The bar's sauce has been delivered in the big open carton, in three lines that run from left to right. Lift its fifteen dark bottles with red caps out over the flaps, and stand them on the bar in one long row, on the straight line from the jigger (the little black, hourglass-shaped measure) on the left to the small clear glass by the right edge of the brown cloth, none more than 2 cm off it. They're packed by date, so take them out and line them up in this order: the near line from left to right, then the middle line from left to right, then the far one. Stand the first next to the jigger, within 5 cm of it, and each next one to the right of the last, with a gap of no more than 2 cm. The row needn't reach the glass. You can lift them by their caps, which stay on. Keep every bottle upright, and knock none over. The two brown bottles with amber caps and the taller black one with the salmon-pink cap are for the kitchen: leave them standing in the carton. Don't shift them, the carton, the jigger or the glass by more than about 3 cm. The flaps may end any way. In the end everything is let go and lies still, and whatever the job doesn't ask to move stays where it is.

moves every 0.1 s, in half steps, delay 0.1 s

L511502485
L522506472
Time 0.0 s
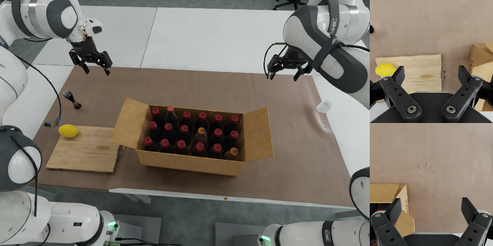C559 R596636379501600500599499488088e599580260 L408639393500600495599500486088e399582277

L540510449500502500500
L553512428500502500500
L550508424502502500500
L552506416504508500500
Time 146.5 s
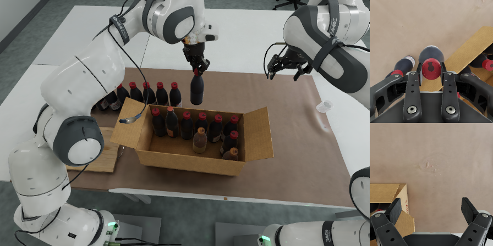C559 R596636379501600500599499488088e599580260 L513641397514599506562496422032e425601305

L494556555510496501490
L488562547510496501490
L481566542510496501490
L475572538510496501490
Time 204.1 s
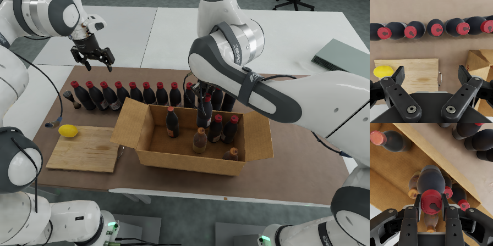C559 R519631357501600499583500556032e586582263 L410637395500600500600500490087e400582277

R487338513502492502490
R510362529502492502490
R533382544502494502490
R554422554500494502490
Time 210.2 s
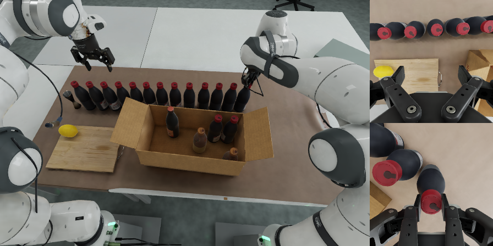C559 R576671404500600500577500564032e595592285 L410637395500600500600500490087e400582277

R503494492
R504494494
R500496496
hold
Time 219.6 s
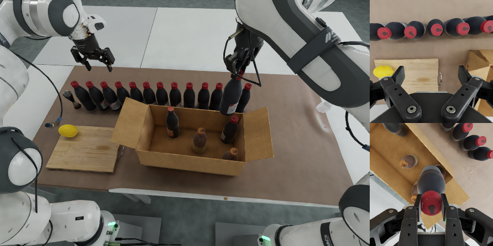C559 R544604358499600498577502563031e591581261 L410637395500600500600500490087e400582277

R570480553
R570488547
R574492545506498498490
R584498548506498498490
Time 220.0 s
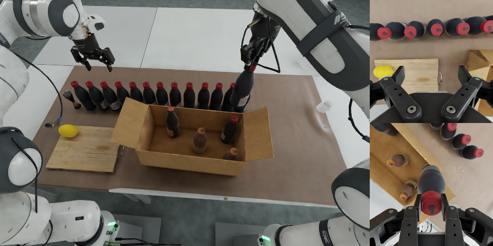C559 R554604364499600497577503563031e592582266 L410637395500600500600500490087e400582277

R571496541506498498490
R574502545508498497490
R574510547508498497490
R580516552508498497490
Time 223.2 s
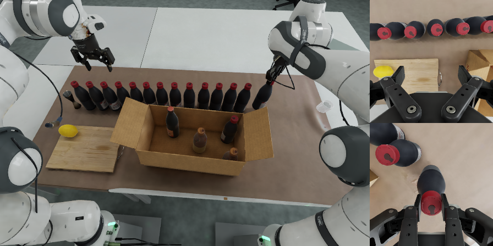C559 R599663402498600496576504564031e601590284 L410637395500600500600500490087e400582277

R483522507508502495490
R488516505508502495490
R492510505508502495490
R494506506508502495490
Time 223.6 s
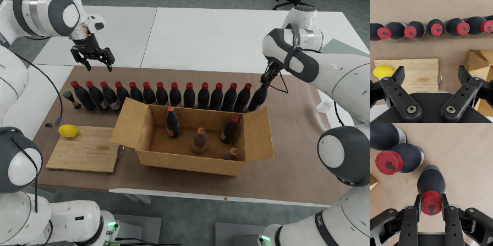C559 R596668402498600497576504565031e600591284 L410637395500600500600500490087e400582277

R496504506508504495490
R496504506508504495490
R496504506508502495490
R496502506506502496490
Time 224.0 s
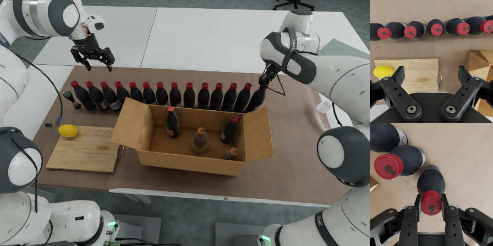C559 R595671402498600497576504565031e600591284 L410637395500600500600500490087e400582277

R498496506506502496490
R500496506506502496490
R502496506506502496490
R502496506506502496490
R502496506506502496490
R502496506506502496490
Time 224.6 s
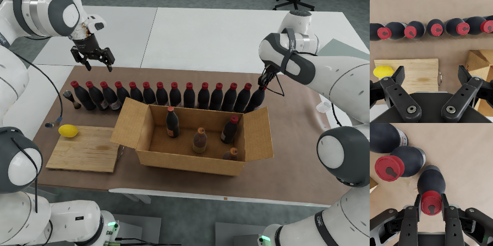C559 R594671402498600497576503565031e600590284 L410637395500600500600500490087e400582277

R502496506506502496490
R504496502
R504496498
R506496496
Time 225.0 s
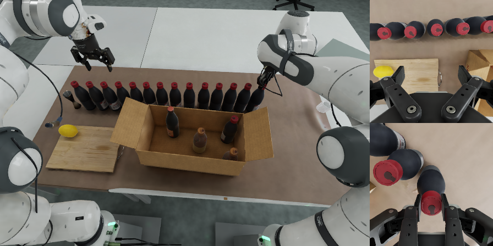C559 R594671403500600499577501564031e599590284 L410637395500600500600500490087e400582277

R506496494
R504496494
R504496494
R504496496
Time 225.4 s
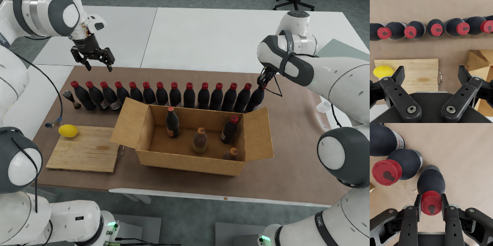C559 R594671403500600500577500564031e600590284 L410637395500600500600500490087e400582277

R502496498
R502496498
R500496500
R498496500
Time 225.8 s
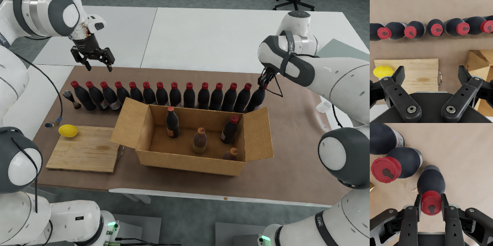C559 R595671402500600500577500564031e600590283 L410637395500600500600500490087e400582277

R498496500
hold
hold
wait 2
R500500500500500500540
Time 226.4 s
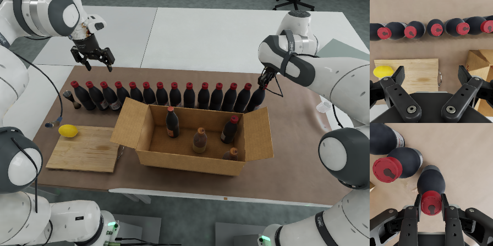C559 R594671402500600500577500564031e600590283 L410637395500600500600500490087e400582277

R500498500500500500540
R498490500500500500540
R498484500500500500540
R496464496498500500533
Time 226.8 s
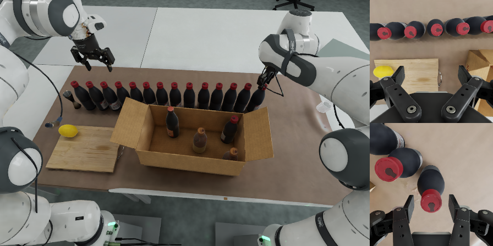C559 R594668402500600501577499564068e600589282 L410637395500600500600500490087e400582277

R493448490496500500520
R472434468496500500507
R450428448
R437444433496498500500
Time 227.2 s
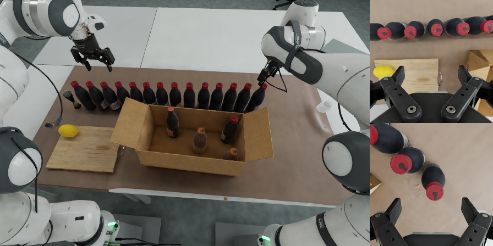C559 R592658399500600501577499564088e599587278 L410637395500600500600500490087e400582277

R432462425
R434480421496496500500
R453502441
R453508439
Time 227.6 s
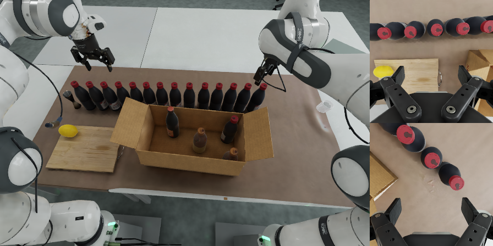C559 R582649390501600502575499566088e598583270 L410637395500600500600500490087e400582277

R451512436496498502500
R440510426
R451510441
R447512438498498502500
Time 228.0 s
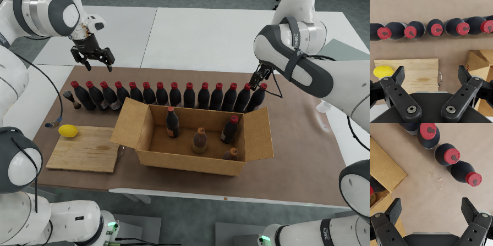C559 R576648381502600501574498567088e596581263 L410637395500600500600500490087e400582277

R443514434
R434518427498498504500
R448518444
R445522442498498506500
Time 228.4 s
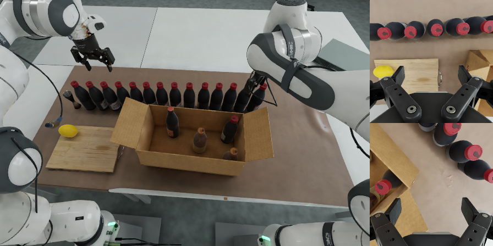C559 R568648372503600500573497569088e596580256 L410637395500600500600500490087e400582277

R441528440499500508500
R431534433499500508500
R442530448499500508500
R444540446499500510500
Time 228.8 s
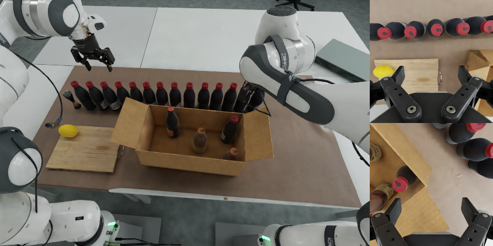C559 R562650364504600500571497570088e595579250 L410637395500600500600500490087e400582277

R444548446499500510500
R442554446499500510500
R451564456499500510500
R461564467499502510500
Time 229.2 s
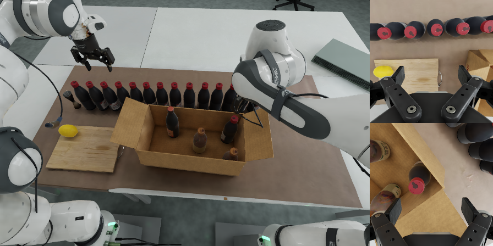C559 R555656357504600500570497571088e595578245 L410637395500600500600500490087e400582277

R472562476499502510500
R477554484499502510500
R479538488499502510500
R479530490499504510500
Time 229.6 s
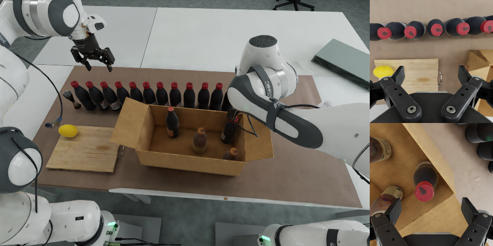C559 R554663355504600501570496571088e595578244 L410637395500600500600500490087e400582277

R479526492499504510500
R479526492499504510500
R479528492499502510500
R479528494497502510500
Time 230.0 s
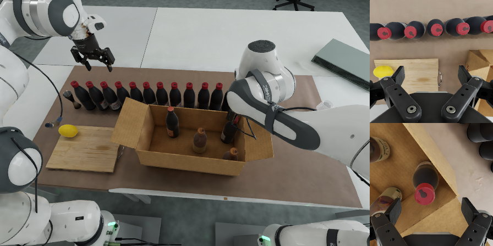C559 R555666355504600501570496571088e595578244 L410637395500600500600500490087e400582277

R477528494497502510500
R477526494497502510500
R478522496499502510500
R476518496497502510500
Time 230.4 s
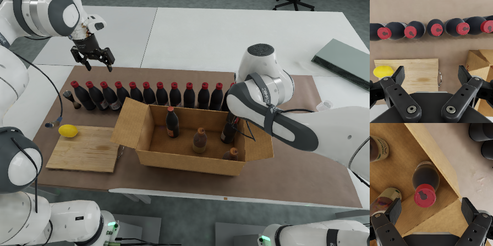C559 R555668354504600501570496571088e595578244 L410637395500600500600500490087e400582277

R476514498497502510500
R476510498497502510500
R476510498497502510500
R476510498497502510500
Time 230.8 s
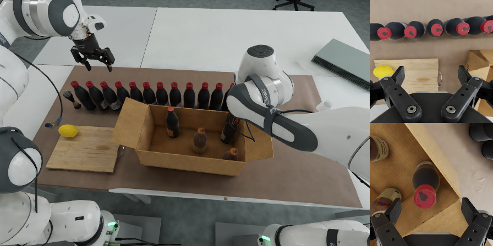C559 R554669354503600501570497571088e595578244 L410637395500600500600500490087e400582277

R482510499499502508500
R490510501
R496508502
R500504504
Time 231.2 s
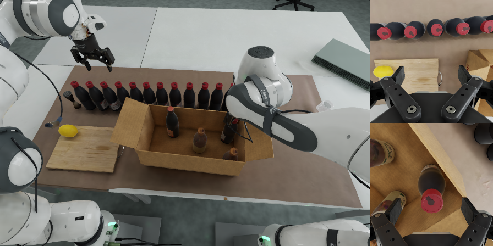C559 R552670354500600500571500570088e595578244 L410637395500600500600500490087e400582277

R500502504
R498502504
R498502502
hold
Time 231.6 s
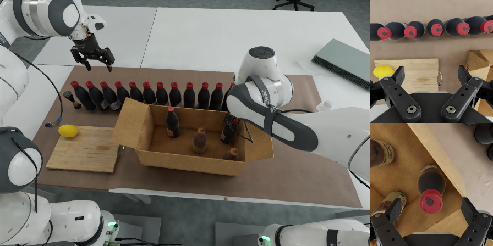C559 R552670354500600500571500570088e595578244 L410637395500600500600500490087e400582277

hold
hold
hold
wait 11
R500500500498500500460
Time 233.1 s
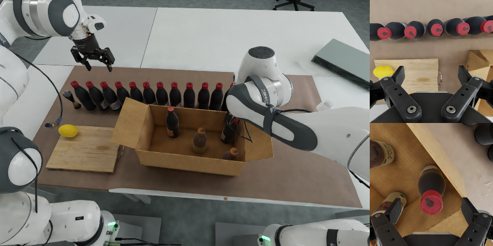C559 R552670354500600500571500570088e595578244 L410637395500600500600500490087e400582277

R500500500498500500460
R500500500498500500460
R500500500498500500460
R502500498500500500460
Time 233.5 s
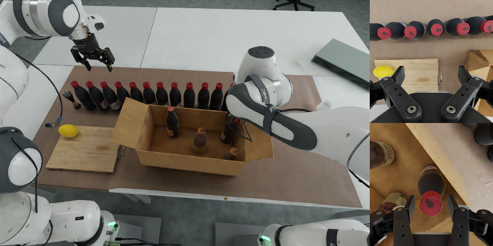C559 R552670354500600500571500570045e595578245 L410637395500600500600500490087e400582277

R502498498500500500460
R502498498500500500469
R502498498500500500469
R502498498500500500469
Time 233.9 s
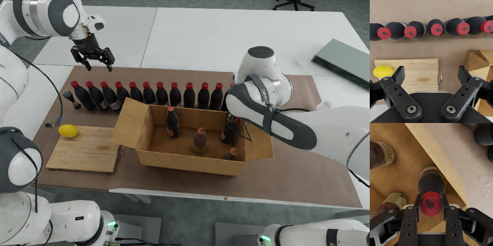C559 R552670354500600500571500570032e595578245 L410637395500600500600500490087e400582277

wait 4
R502482498
R502466498
R502428498
R500392504
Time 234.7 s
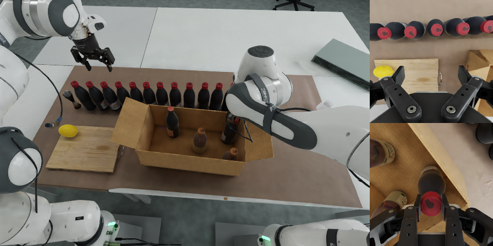C559 R552668353500600498571501570032e595578245 L410637395500600500600500490087e400582277

R500354504
R500330504
R502320502
R502318502506502502490
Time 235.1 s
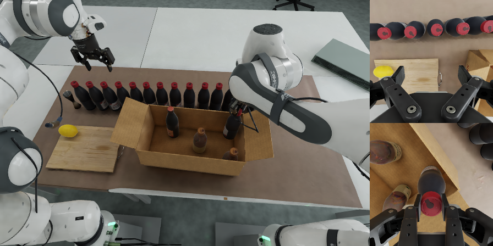C559 R551648354500600498571501570032e595578244 L410637395500600500600500490087e400582277

R502322504
R502326506504504500490
R505332516504506500490
R506338528502506500490
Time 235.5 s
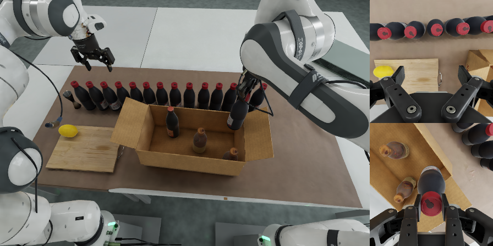C559 R552622351500600499571501571032e595578245 L410637395500600500600500490087e400582277

R527360560502508500490
R545380591502508498490
R564422607504510498490
R577454611504508496490
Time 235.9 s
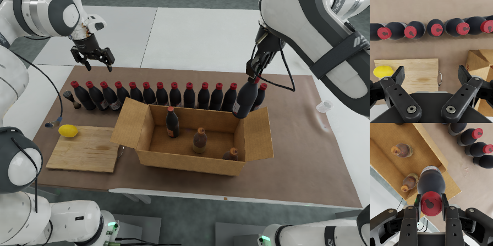C559 R556603356497600498572503570032e594580254 L410637395500600500600500490087e400582277

R584474604504506494490
R568482579504504494490
R571488567506504494490
R577494558508504493490
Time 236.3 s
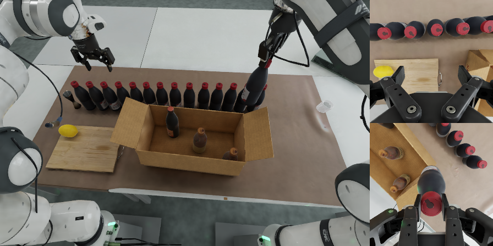C559 R565602367496600497572505569032e595582266 L410637395500600500600500490087e400582277

R591500557507506491490
R578498548507506491490
R580506548507506491490
R584514548507504491490
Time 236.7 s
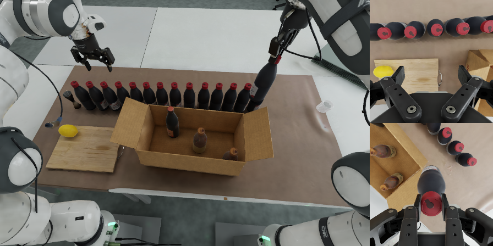C559 R576604372497600496573505568032e596583270 L410637395500600500600500490087e400582277

R592520551507504491490
R580518546509504491490
R581526542507504491490
R583532538507504491490
